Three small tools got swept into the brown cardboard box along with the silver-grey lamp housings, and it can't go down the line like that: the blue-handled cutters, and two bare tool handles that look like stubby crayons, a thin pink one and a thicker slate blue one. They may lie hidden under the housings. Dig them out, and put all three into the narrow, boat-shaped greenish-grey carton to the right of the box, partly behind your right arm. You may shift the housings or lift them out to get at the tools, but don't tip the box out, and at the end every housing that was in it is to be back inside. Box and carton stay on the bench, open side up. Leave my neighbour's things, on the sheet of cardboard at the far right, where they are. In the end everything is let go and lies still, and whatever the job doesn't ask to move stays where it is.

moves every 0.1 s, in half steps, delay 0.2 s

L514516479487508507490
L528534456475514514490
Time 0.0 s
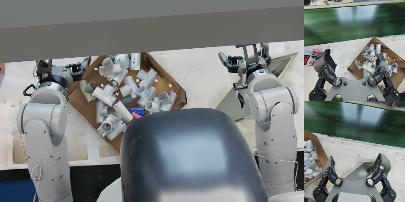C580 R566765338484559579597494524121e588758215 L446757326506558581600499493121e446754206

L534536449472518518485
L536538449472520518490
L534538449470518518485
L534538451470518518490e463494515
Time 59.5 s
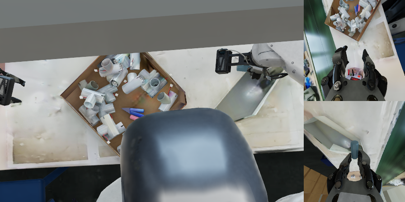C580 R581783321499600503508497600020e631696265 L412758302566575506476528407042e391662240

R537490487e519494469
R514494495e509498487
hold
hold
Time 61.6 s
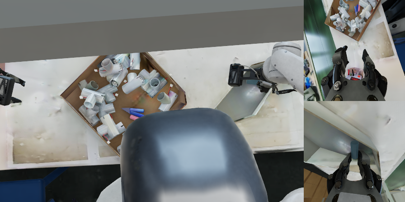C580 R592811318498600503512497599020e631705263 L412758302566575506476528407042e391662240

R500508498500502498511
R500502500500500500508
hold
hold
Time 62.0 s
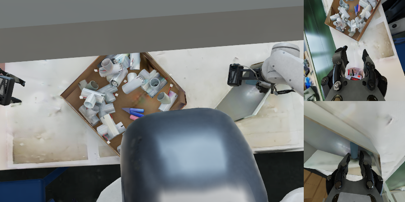C580 R592813318498600503512497599030e631706263 L412758302566575506476528407042e391662240

hold
R502482498
R502462498
R498428500
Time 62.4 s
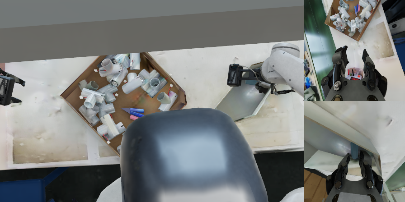C580 R592812318498600503512497599030e631704262 L412758302566575506476528407042e391662240

R498406502
R498398506
R500402506
R500440506
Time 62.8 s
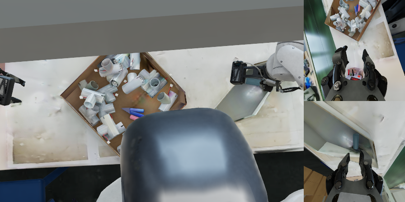C580 R592796317499600502512498599030e635700259 L412758302566575506476528407042e391662240

R500478506
hold
hold
hold
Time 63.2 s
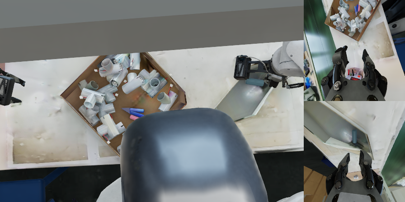C580 R592789318498600503512497599030e636697258 L412758302566575506476528407042e391662240

R490500501e498500506
R465502507500502504500e488502519
R428506516501504508500e475506538
R394510521501506510500e459508555
R364510519499506512500e444508570
R342510513499506512500e429508576
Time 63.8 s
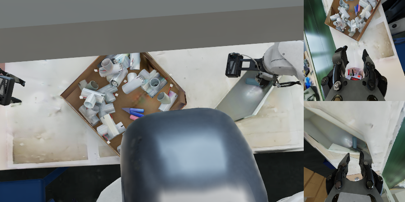C580 R582789319495600504516497599030e633697262 L412758302566575506476528407042e391662240

R327508506499506510500e415506579
R318506493497506510500e399504580
R313504480497508508500e387502575
R318504469498508504500e376498566
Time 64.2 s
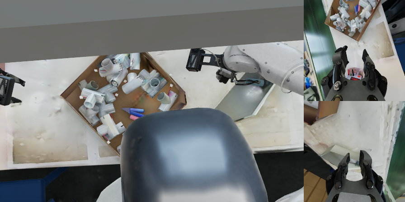C580 R546791321485599503524501597030e615699278 L412758302566575506476528407042e391662240

R325504455498508500500e369496555
R338502444500508496500e368492541
R353500436502506496500e371490529
R373500433502506494500e378488516
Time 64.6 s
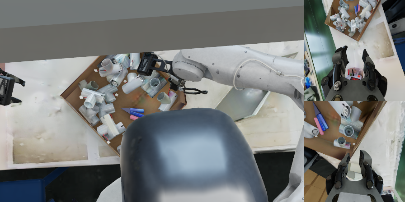C580 R511792313485599502534503594030e592698289 L412758302566575506476528407042e391662240

R395500435505506492500e387488507
R413500441505504492500e402488498
R434500448504502494500e420490493
R453500464504502494500e440492493
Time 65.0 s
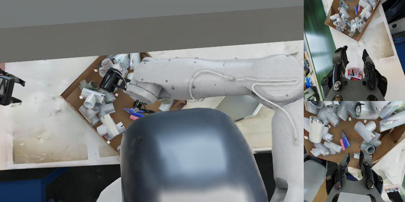C580 R492792302489599505539500592030e572696292 L412758302566575506476528407042e391662240

R474500478e464496495
R489500493e486498497
hold
hold
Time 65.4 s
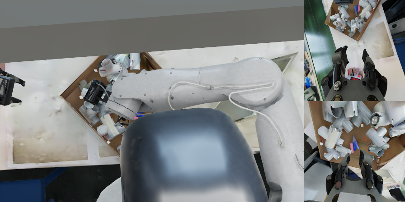C580 R484792295493600506540497592030e561695291 L412758302566575506476528407042e391662240

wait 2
R498524504
R496550506502502500500
R496564504
R496564500
